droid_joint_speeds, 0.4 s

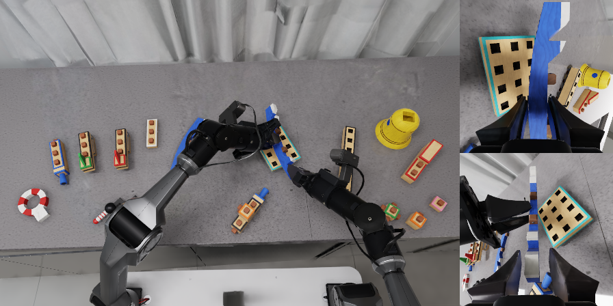R joints 4 59 -37 64 32 -21, 295 -166 126, 70 50 -51, 1 -72 -70, 32. L joints -38 118 -113 -25 50 -51, 391 -120 104, 28 -66 -70, 25 -66 71, 23. Camera -6 -8 888, 42 1 -91, -2 -100 -2

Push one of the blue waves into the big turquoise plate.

[0.14, 0.18, 0.00, 0.28, -0.19, -0.27, 0.68, 0.00, 0.00, 0.00, 0.01, 0.00, 0.00, 1.00]
